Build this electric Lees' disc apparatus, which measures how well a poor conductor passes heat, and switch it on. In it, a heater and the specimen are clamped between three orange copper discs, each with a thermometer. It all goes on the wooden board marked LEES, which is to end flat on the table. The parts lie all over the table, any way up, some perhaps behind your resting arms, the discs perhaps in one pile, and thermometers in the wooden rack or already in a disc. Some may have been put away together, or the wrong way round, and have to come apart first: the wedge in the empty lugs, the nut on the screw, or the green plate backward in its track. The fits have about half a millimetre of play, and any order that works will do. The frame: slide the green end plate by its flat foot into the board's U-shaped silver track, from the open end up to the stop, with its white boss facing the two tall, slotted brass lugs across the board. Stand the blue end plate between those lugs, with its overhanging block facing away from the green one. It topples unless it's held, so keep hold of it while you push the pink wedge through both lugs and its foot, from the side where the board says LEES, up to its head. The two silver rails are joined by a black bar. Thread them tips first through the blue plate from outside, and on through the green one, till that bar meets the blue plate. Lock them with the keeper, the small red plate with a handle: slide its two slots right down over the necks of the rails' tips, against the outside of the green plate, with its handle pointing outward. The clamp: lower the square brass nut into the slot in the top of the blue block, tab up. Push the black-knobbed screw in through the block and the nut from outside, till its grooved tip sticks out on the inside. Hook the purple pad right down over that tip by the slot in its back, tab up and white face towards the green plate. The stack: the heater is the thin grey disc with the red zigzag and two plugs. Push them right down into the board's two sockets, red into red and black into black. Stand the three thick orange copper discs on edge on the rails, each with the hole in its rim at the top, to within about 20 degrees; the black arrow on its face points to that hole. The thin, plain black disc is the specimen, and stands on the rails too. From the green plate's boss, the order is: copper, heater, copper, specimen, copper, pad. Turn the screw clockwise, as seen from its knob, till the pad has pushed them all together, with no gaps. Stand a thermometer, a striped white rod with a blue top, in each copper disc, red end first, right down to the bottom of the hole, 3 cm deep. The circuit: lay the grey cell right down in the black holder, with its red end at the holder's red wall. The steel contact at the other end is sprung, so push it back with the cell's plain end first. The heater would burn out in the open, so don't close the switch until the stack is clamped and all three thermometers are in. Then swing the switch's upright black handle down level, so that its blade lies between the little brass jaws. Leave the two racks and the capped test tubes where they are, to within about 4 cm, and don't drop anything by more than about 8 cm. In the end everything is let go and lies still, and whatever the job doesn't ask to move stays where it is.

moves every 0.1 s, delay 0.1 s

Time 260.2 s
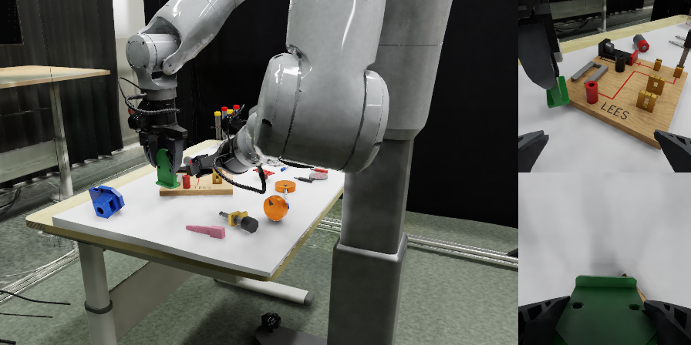C519 R446583487500600502434499575056e505472508 L473579476449549571582501558079e513524354

R501502497498553500490
R503502497498556500490
R504502501499538499490
R507502504499523498490
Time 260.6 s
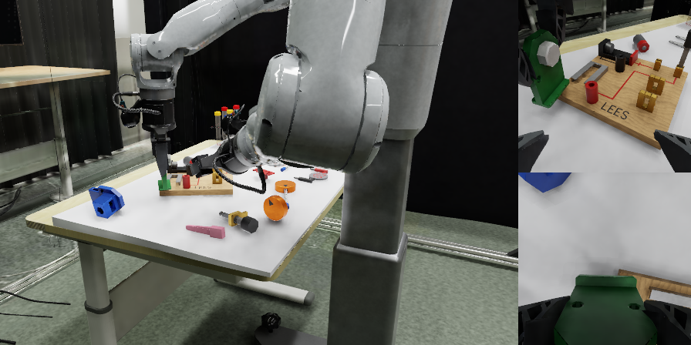C519 R445583487499600500490500600056e508479512 L473579476449549571582501558079e513524354

R506503504499507499490e496489500
R502502503e493483498
R500500510
R500501506
